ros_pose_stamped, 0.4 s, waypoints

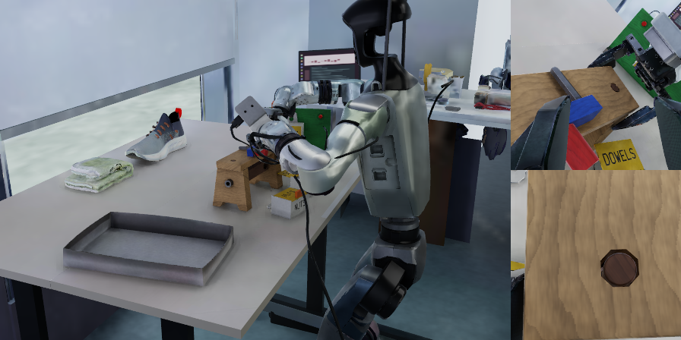R 327 -56 89, 3 64 -76, 100 -3 1, 73. L 283 68 184, 64 -74 -21, -53 -63 57, 41. Camera -339 1240 549, 45 -83 -33, -88 -47 0
right_pose: {position: {x: 0.3268, y: -0.0562, z: 0.0890}, orientation: {x: -0.671, y: -0.657, z: -0.251, w: 0.235}}
right_gripper: {position: 0.0732}
left_pose: {position: {x: 0.2830, y: 0.0677, z: 0.1836}, orientation: {x: 0.772, y: -0.091, z: 0.466, w: 0.422}}
left_gripper: {position: 0.0407}

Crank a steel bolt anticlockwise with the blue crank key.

right_pose: {position: {x: 0.3261, y: -0.0553, z: 0.0852}, orientation: {x: -0.677, y: -0.650, z: -0.250, w: 0.239}}
right_gripper: {position: 0.0326}
left_pose: {position: {x: 0.3049, y: 0.0756, z: 0.1685}, orientation: {x: 0.765, y: -0.255, z: 0.438, w: 0.397}}
left_gripper: {position: 0.0584}
